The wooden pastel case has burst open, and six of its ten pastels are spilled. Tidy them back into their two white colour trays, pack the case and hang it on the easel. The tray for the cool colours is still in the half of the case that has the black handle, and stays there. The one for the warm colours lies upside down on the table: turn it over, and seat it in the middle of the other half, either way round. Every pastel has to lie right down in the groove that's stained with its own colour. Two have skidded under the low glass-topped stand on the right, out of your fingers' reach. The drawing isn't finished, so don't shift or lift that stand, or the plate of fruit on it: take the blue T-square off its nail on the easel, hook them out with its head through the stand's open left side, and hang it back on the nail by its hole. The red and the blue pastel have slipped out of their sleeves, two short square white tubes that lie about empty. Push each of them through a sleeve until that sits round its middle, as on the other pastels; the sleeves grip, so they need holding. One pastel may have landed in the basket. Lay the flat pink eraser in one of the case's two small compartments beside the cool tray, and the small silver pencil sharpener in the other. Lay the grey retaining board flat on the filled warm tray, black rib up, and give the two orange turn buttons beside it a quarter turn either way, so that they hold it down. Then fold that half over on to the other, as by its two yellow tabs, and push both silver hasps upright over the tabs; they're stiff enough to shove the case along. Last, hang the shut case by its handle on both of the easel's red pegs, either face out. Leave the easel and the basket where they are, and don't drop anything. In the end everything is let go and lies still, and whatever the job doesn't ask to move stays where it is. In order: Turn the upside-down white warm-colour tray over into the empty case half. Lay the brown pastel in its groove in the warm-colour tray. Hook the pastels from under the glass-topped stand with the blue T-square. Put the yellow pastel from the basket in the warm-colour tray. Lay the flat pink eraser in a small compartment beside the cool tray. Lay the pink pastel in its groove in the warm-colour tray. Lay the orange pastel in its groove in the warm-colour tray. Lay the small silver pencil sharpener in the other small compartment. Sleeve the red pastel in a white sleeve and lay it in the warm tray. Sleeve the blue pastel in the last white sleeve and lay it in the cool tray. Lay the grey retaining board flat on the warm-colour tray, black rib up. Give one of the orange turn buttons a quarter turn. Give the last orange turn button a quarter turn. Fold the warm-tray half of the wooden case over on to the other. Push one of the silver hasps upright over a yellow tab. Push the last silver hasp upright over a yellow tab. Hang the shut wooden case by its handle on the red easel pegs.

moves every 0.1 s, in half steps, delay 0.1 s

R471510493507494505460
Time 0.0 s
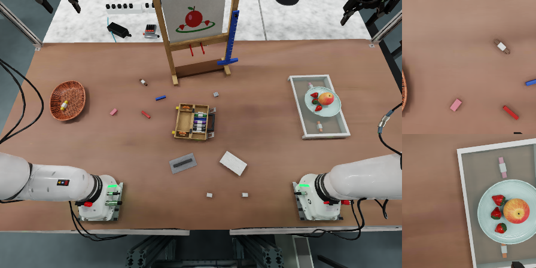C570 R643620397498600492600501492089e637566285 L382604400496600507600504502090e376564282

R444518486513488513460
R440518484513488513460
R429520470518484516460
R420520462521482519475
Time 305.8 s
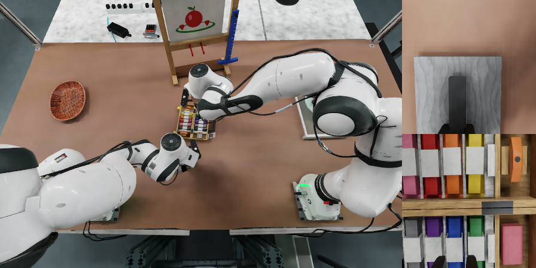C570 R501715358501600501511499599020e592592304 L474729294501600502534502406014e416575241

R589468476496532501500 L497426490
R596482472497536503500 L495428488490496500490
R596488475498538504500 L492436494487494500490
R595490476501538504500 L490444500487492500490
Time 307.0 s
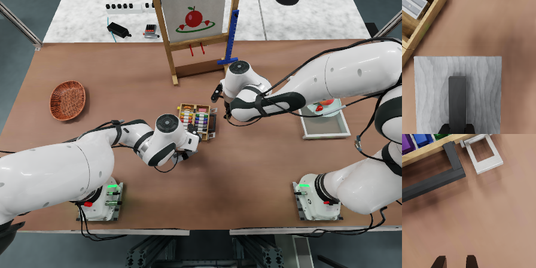C570 R539710350503600498548500588020e610573290 L475712305503600501551499414014e406569246

R557486494505528506500 L511496548493470501490
R559484493505530506500 L509498555494468502490
R563482492505532506500 L508500560495464504490
R568482491504534507500 L511500566495464504490
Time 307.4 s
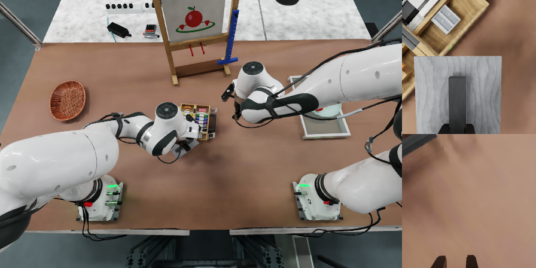C570 R550710349503600498559500581020e615569285 L477712313506600498563495422014e409570250

R576480492504536507500 L509502580497460503490
R582480492505536506500 L509502589497456503490
R561480496505530506500 L506504573495462504490
R559480496505530506500 L504504574495458504490
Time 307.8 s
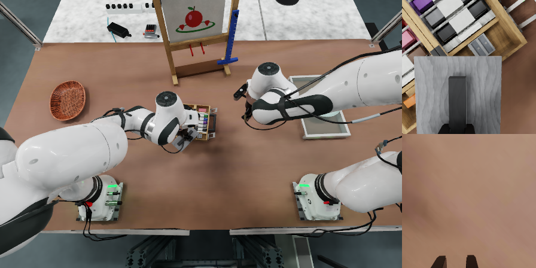C570 R565709346503600497570500571020e621566279 L478712326508600499577493437014e416574251

R556480495505530506500 L507502577494452502490
R554480497505530506500 L506502589494446502490
R551480499505530506500 L504502596493444501490
R541480502506526508500 L501502598493442501490
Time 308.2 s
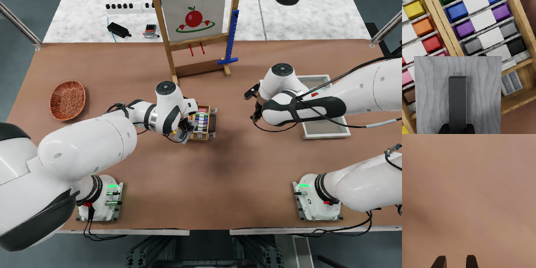C570 R575708344503600497578499563020e625564274 L478712337510599499590490458014e422578254

R528480506506522508500 L500502594494446499490
R514482507506516508500 L500502570496458501490
R499484508505512506500 L502508558496464501490
R489486512505510506500 L503514547494466502490
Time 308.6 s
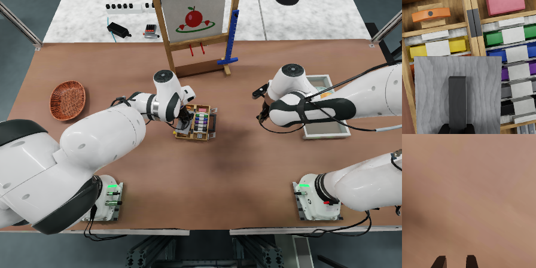C570 R580708343503600497581499559020e627563271 L477712347512599500596489475014e427581257

R485486513505508506500 L503516544493468501490
R484486516505508506500 L502512534494476502490
R484486516505508506500 L503514529496484501490
R486488511504506505500 L505516519496490501490
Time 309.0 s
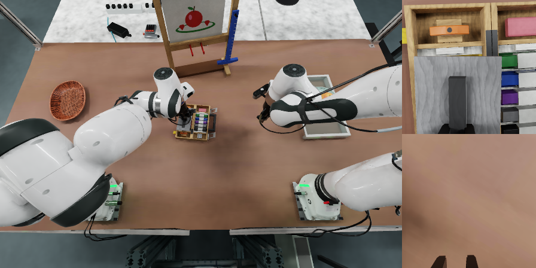C570 R579707344501600499582500557020e627563270 L476715351512599500598488486014e430584259

R491490508503504503500 L506518516496492501490
R493494504 L506518516496494501490
R494498502 L505512519497494500490
R494500499 L505512519
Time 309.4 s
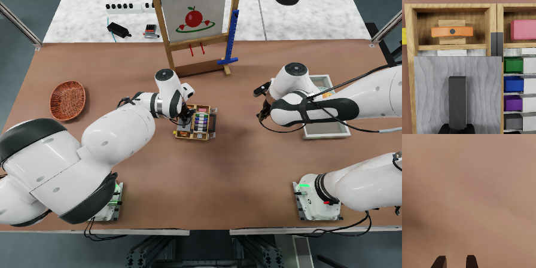C570 R578706345500600500583500556020e628563270 L476718351511599500599489488014e432586260

R494502499 L504512517
R497502500 L506508516
L506504516
L505500519
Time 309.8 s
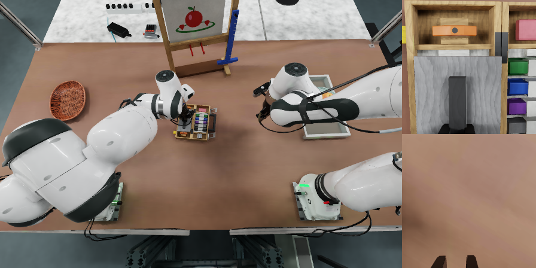C570 R578706345500600500583500556020e628563270 L476720351511599499599489489014e433587260

L505496519
L505496519
L506496516
L503498510
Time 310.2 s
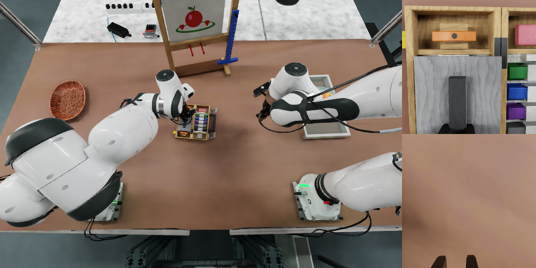C570 R578706345500600500583500556020e628563270 L477719354512599500599488490014e434588261

hold
hold
L501500494
L499500496
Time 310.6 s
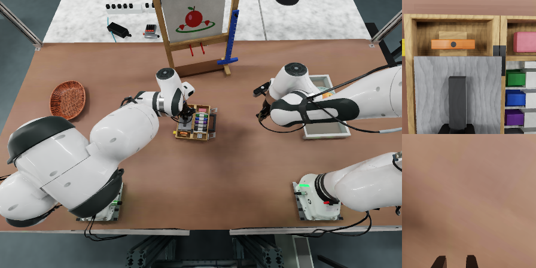C570 R578706345500600500583500556020e628563270 L477719354512599499599488490014e434588262

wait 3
L499502498
L497506497
L497512497
L497514497
L497520500
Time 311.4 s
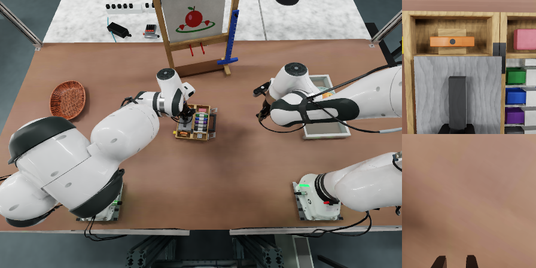C570 R578706345500600500583500556020e628563270 L477720353512599499599488489014e434588262

L496522501
L497518503
L499516506
L501514507
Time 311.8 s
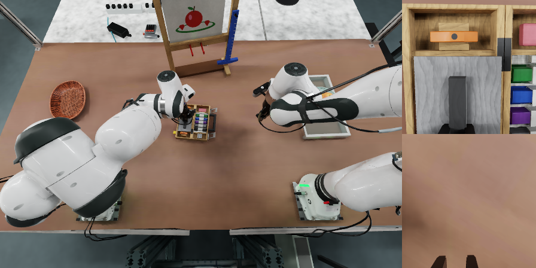C570 R578706345500600500583500556020e627563270 L476723352511599498599489489014e436590262

L502510509
L502506509
L502502509
L504500507
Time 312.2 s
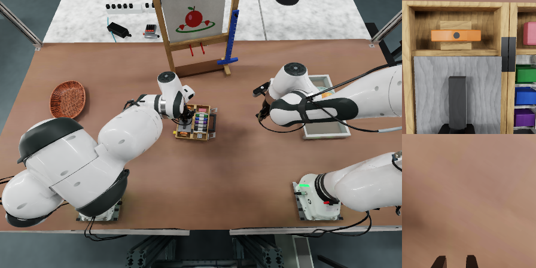C570 R578706345500600500583500556020e627563270 L476724352511599498599489489014e436590262

L504500507
L504500507
L502500506
L501500504
hold
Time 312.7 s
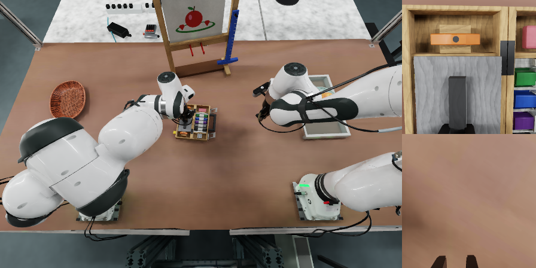C570 R578706345500600500583500556020e627563270 L476724353512599499599488489014e436590262

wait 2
L497498497
L492498496
L489498496
L485498494
L485498494
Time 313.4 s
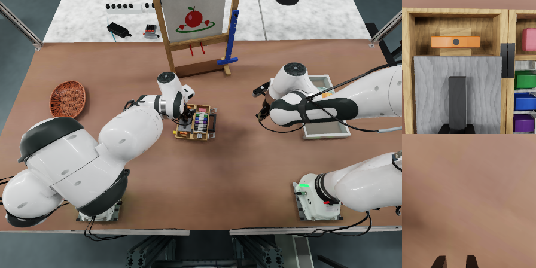C570 R578706345500600500583500556020e627563270 L476724354512599499599488489014e436590263

L485498494
L485498494
L485498494
L488500495
L488504495
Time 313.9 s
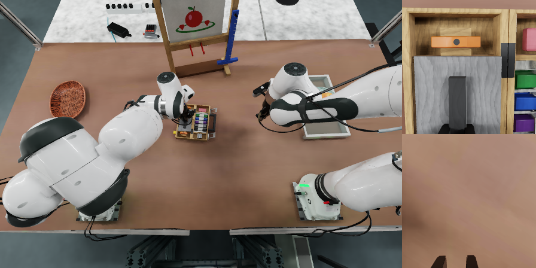C570 R578706345500600500583500556020e627563270 L476724354512599499599488489014e436590263

L491506495
L492508496
L492508496
L492508496
L492508496
L492508496
L492508496
L492508496
L492508496
L492508496
L492508496
L492508496
L492508496
L492508496
L492508496
L492508496500500503514
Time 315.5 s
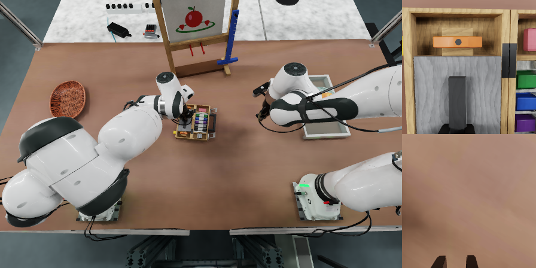C570 R578706345500600499583500556020e627563270 L476724354513599499599488489014e436590263

L492508496500500503509
L492508496500500503509
L495506497
hold
